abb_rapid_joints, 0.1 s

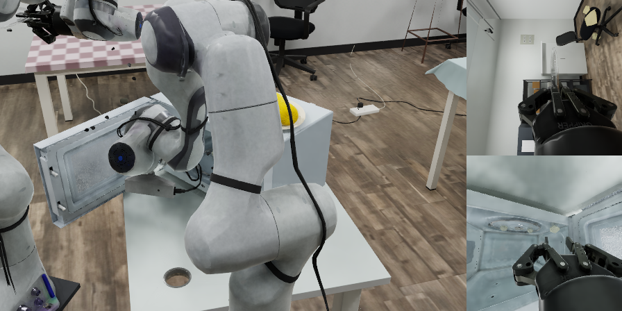R joints 41 25 5 -126 -118 136 148, 517 128 107, 87 5 -49, -6 100 0, 50. L joints -28 -5 25 -126 88 86 147, 497 525 478, -2 100 -1, 0 -1 -100, 9. Camera -612 -411 852, 82 25 -52, 30 -95 0
T_ROB_R: MoveAbsJ [41.3,24.7,5.2,-125.7,-118.4,136.2,147.7], vmax, fine, tool0;
T_ROB_R: g_MoveTo 49.6;
T_ROB_L: MoveAbsJ [-28.0,-4.5,25.0,-126.1,88.5,86.1,146.6], vmax, fine, tool0;
T_ROB_L: g_MoveTo 9.0;

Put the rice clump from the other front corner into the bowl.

T_ROB_R: MoveAbsJ [41.2,24.5,5.7,-125.8,-118.3,136.0,147.6], vmax, fine, tool0;
T_ROB_R: g_MoveTo 49.5;
T_ROB_L: g_MoveTo 0.0;
